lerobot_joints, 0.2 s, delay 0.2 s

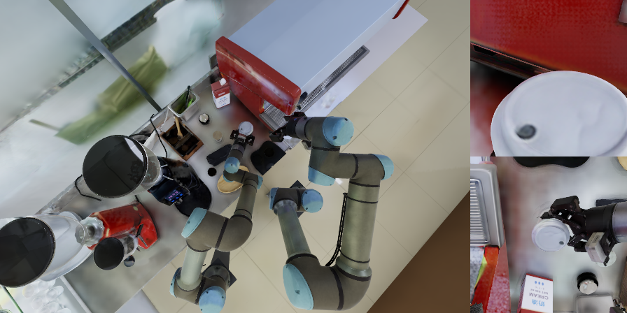R joints 45 -127 110 -95 -71 -41, 373 -390 441, 48 -1 -87, -1 100 -1, 87. L joints 27 -37 88 -198 -89 -180, 522 -373 81, 41 -74 -53, -88 -48 0, 75. Camera 297 -80 1177, 13 -12 -98, -67 -74 0
{"right_j1.pos": 44.8, "right_j2.pos": -127.0, "right_j3.pos": 109.7, "right_j4.pos": -95.1, "right_j5.pos": -70.7, "right_j6.pos": -41.0, "right_grip.pos": 100, "left_j1.pos": 27.5, "left_j2.pos": -37.5, "left_j3.pos": 87.7, "left_j4.pos": -198.4, "left_j5.pos": -88.6, "left_j6.pos": -180.4, "left_grip.pos": 85}

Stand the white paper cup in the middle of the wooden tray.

{"right_j1.pos": 45.6, "right_j2.pos": -126.3, "right_j3.pos": 113.9, "right_j4.pos": -92.5, "right_j5.pos": -70.5, "right_j6.pos": -40.1, "right_grip.pos": 100, "left_j1.pos": 27.1, "left_j2.pos": -42.4, "left_j3.pos": 96.5, "left_j4.pos": -202.2, "left_j5.pos": -88.3, "left_j6.pos": -180.6, "left_grip.pos": 86}
